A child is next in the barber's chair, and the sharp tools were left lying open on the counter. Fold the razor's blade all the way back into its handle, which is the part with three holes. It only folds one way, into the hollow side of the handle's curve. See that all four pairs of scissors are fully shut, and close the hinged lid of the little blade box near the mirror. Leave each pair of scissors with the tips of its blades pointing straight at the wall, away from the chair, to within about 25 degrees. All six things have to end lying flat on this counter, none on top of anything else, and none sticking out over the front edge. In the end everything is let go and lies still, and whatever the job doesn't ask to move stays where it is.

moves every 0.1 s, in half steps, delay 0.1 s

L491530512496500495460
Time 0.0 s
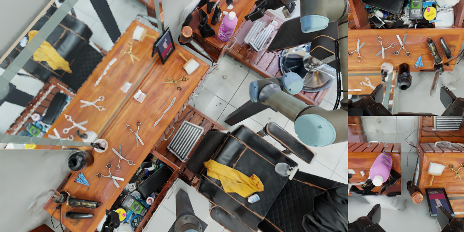C579 R585702409460588526442498419087 L433701192459586529442499419088

L481560522493500490460
L469602539489500486460
L464618542487500483476
L461632548487500480490
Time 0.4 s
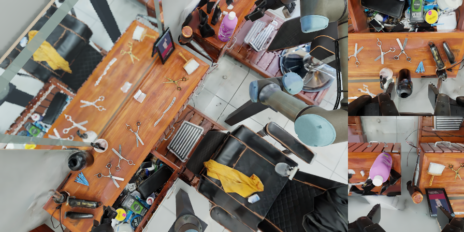C579 R585702409460588526442498419087 L429712197464590525442499419051

L461630548487502480500
L459632549487502480500
L461630548485502481500
L461632548485500481500
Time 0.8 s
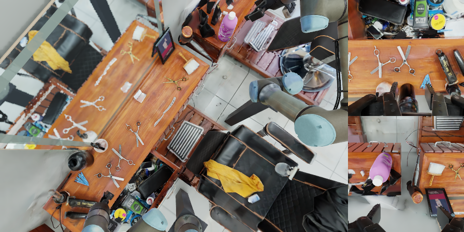C579 R585702409460588526442498419087 L422736206476596517441500419045

L462630549485500481500
L461632548487500480500
L461628548487500480500
L461630545488500481500
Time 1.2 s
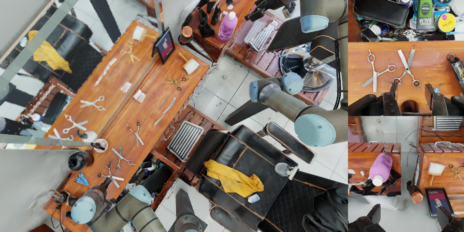C579 R585702409460588526442498419087 L415760214488599508441500419045

L464630545487500483500
L471624535490500487500
L479614526493502490500
L490588513
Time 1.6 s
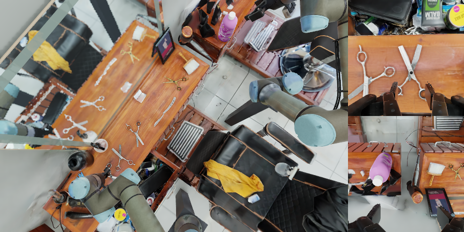C579 R585702409460588526442498419087 L409784222498600501441500419045

L496572505
L500536500
L502518499
hold
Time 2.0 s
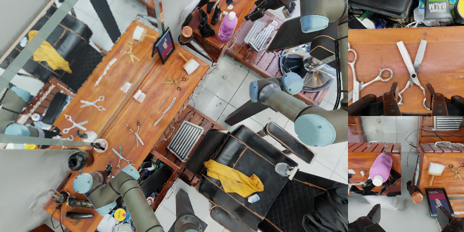C579 R585702409460588526442498419087 L408795223500600500440500420045

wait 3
L496520495500498500500
L491542492
L491554492
L494548495
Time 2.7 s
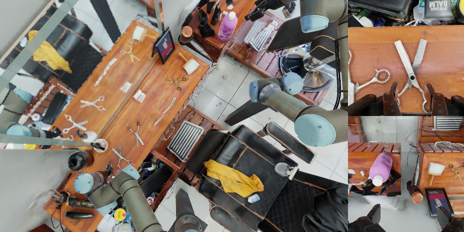C579 R585702409460588526442498419087 L407799222499600500441500419045

L498530497
L499518498
L502506499
hold
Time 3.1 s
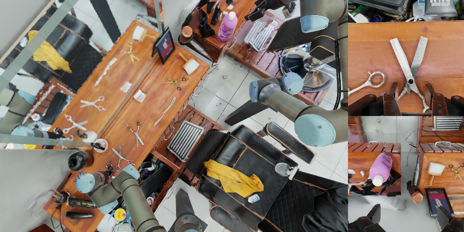C579 R585702409460588526442498419087 L406804222500600500441500419045

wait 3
L498502501
L500504500
L500504500
L500504500
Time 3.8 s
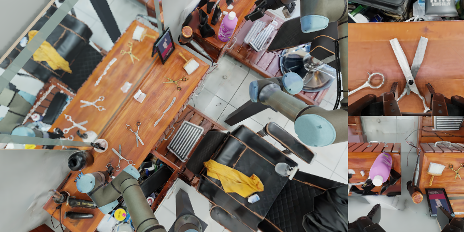C579 R585702409460588526442498419087 L406805222500600500441500419045

L500504500
L500504500
L500504500
L500506500
L500506500
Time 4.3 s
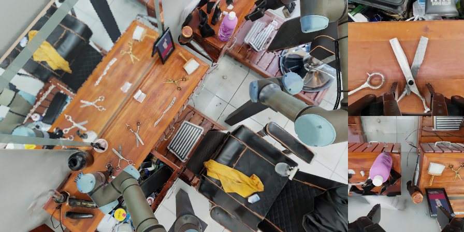C579 R585702409460588526442498419087 L406806222500600500441500419045

L500504500
L500504500
hold
L502504499
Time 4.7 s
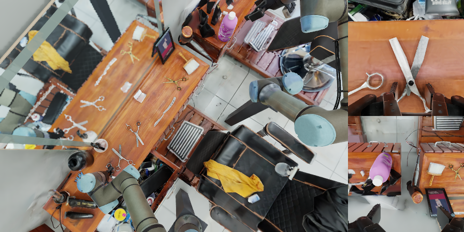C579 R585702409460588526442498419087 L406806222500600500441500419045

L502504499
L500504500
L500504500
hold
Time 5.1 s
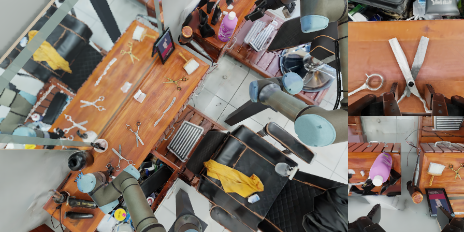C579 R585702409460588526442498419087 L406807222499600500441500419045

L500500500
hold
L500498500
L500496500
L498494501
L497494502
L497496502
hold
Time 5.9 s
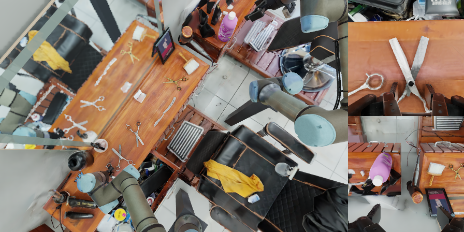C579 R585702409460588526442498419087 L406807222500600500441500419045

hold
L498496501500500500460
L498496501500500500460
L500496500500500500460
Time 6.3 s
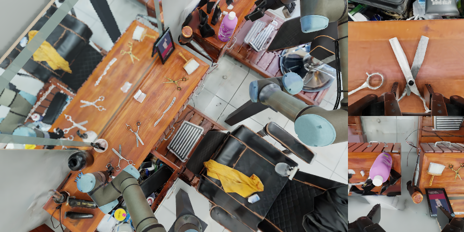C579 R585702409460588526442498419087 L406806222500600500441500419035

L500498500500500500473
L502500499500500500488
L502502499500500500488
L502488499500500500488
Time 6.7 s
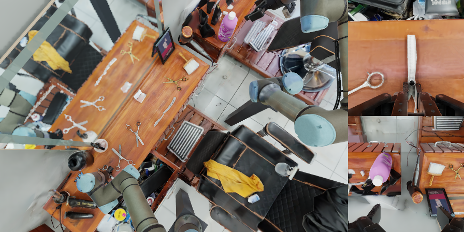C579 R585702409460588526442498419087 L406806222500600500441500419013

L500472500
L500468500
L498474501
L500488500
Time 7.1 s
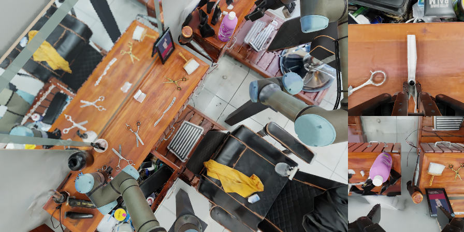C579 R585702409460588526442498419087 L406802222500600500441500419012

L500494500
hold
hold
L500500500500474500490
L499500498500448500490
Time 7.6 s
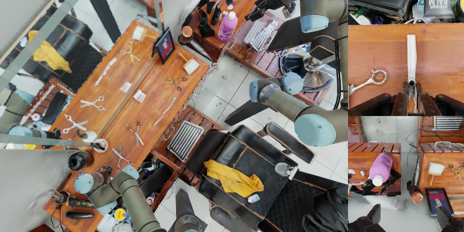C579 R585702409460588526442498419087 L406801222500600500442500419012

L499500498502412499490
L497500500502398499490
L497500500500386500490
L499500498500388500490
